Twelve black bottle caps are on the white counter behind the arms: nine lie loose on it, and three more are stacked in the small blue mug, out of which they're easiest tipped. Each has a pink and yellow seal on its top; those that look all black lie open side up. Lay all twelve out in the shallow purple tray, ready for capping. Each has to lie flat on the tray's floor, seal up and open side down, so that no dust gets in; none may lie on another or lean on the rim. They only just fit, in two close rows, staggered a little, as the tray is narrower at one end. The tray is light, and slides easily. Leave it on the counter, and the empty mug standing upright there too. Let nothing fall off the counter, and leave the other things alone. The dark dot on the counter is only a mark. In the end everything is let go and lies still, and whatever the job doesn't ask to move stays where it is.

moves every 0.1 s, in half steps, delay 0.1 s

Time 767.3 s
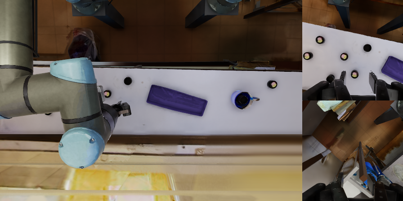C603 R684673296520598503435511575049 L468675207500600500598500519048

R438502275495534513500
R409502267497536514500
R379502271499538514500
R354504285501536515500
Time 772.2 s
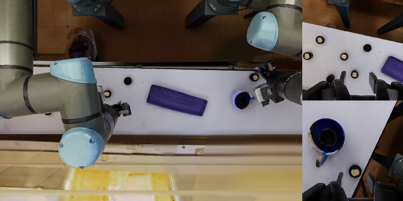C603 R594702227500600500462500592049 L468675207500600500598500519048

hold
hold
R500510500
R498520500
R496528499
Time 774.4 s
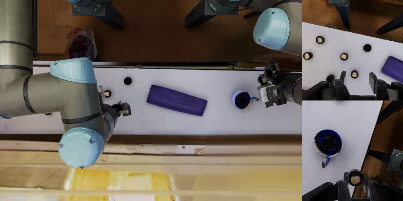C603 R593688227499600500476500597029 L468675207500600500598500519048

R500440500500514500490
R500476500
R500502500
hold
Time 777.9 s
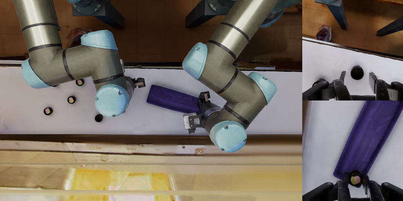C603 R545706201500600500482500598029 L477706222500600500598500519048

R504510503 L499526504
R504502503 L499516504500500500460
L500506502500500500460
R500498500500500500514 L500498500500500500460
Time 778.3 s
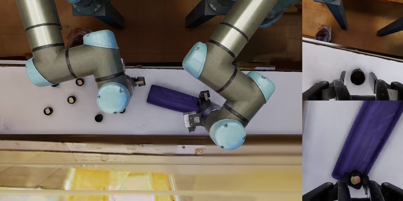C603 R545707202500600500482500598029 L477710222500600500598500519039

R500498500500500500508 L500500500500500500468
R500498500500500500511 L500498500500500500471
L500498500500500500471
R500484500500500500510 L500486500500500500471
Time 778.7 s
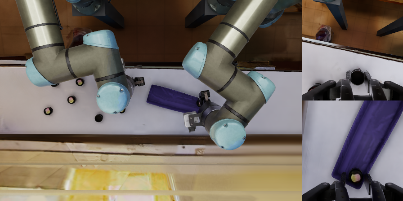C603 R545707202500600500482500598040 L477710222500600500598500519029

R500472500500500500509 L500476500
R485460501495498515508 L507460493503500484490
R471460502492496531500 L515456487508498469490
R458458504489496543500 L520450480511496455490
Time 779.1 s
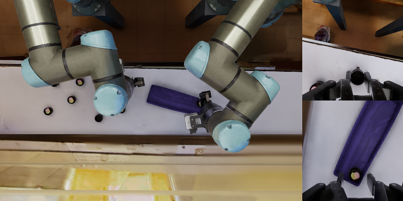C603 R544702202495600498481501598048 L477706222505600502598495519029

R458458506489496543500 L522450480511496455490
R460458506487496542500 L520450480511496457490
R460456506487496544500 L520450480511496457490
R460458504489496543500 L521450478511496457490
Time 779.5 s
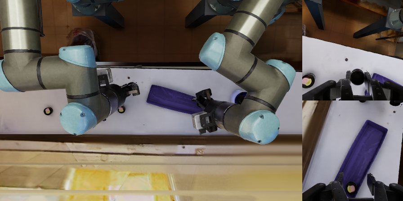C603 R535693203465593489478503597048 L482696218535593511591464520029

R460458504489496543500 L521450478511496455490
R460458504489496543500 L520450480513496458490
R460456506487496544500 L518450479513496458490
R460456506489496543500 L520450480511496457490
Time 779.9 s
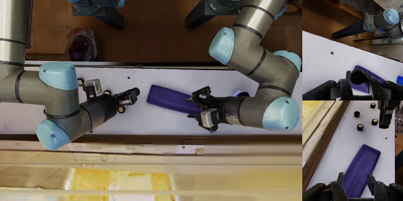C603 R528685203441579482475504597048 L486687215558579519577439518029

R460456506489496543500 L518450479511498455490
R462456505489496543500 L518450479511498455490
R462456507487496542500 L519448477511496457490
R462456507487496542500 L519448477511496457490
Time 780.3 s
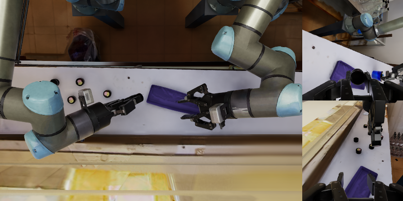C603 R521677204423558474471504596048 L489679211577558526557419514029

R460456506489496543500 L518448479511496457490
R460456506489496543500 L517450479511498457490
R460458506489498543500 L518450479511496457490
R462458507489498543500 L517450477511496457490
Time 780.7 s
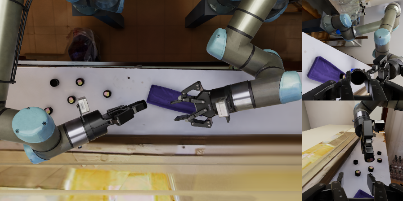C603 R515669205412536469468503595048 L492671208588536531535407509029

R462458505489498543500 L517448477511496457490
R462458507489496543500 L517448477511498457490
R460458504489496543500 L517450479513498458490
R475476503494498527500 L511468486508498473490
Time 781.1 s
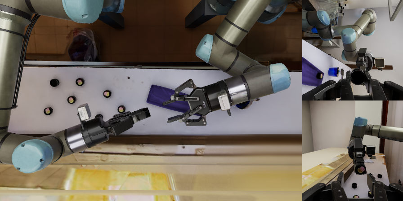C603 R507660206406505465465501594048 L496661204594505535505400501029

R488492500498500512500 L506486493502498488490
hold
hold
hold
